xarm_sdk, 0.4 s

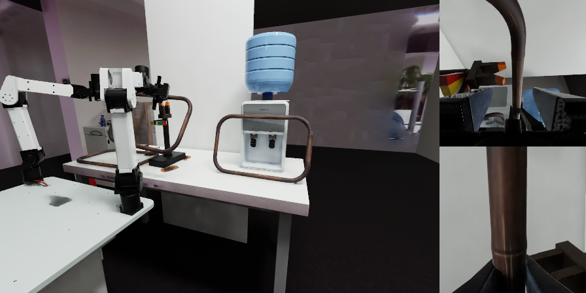R 440 -145 395, 96 -2 -27, -27 10 -96, 20. L 389 16 404, 89 -46 -6, 2 -10 100, 59. Camera -436 -820 377, 90 37 -23, 38 -92 -1
right.set_servo_cartesian([439.9, -144.9, 394.8, -105.9, 5.0, -92.6])
right.set_gripper_position(190)
left.set_servo_cartesian([388.7, 15.9, 403.5, 93.7, -4.3, 62.5])
left.set_gripper_position(572)

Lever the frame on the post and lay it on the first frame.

right.set_servo_cartesian([439.9, -144.7, 394.8, -105.9, 5.0, -92.5])
right.set_gripper_position(0)
left.set_servo_cartesian([389.8, 17.5, 410.1, 92.4, -3.8, 63.0])
left.set_gripper_position(577)
